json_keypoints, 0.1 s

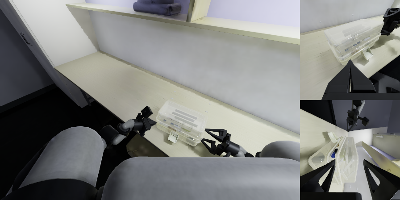R 336 -206 120, 54 84 -2, 10 -4 99, 74. L 408 37 113, 37 -82 -43, -92 -40 -1, 0. Base. Camera 62 58 635, 71 1 -71, 1 -100 0
{"right": {"points": [270.3, -306.9, 121.7, 330.8, -204.2, 72.6, 340.4, -208.4, 166.5]}, "left": {"points": [364.3, 135.8, 165.4, 399.0, 32.9, 113.3, 417.4, 40.9, 113.6]}, "base": [0.0, 0.0, 0.000]}

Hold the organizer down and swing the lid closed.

{"right": {"points": [267.7, -306.9, 113.2, 329.7, -205.0, 63.6, 337.1, -208.0, 158.8]}, "left": {"points": [360.2, 139.7, 159.5, 394.9, 37.3, 106.5, 413.2, 45.4, 106.7]}}
